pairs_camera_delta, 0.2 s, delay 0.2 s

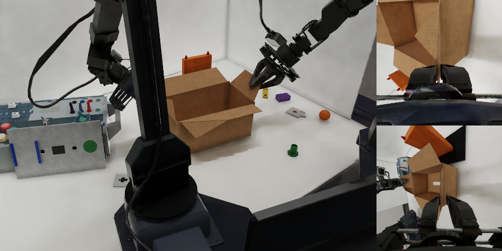R 195 -119 956, -69 61 39, 69 38 61, 14. L -89 -76 897, 51 31 80, -68 71 17, 2. Camera 586, 0 -83 -56

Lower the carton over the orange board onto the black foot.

R: position x=+2 y=+0 z=+1 rotation rx=+0.0 ry=-0.1 rz=+0.0 grip=-14 | L: position x=+0 y=+0 z=+0 rotation rx=+0.0 ry=+0.0 rz=-0.1 grip=-2
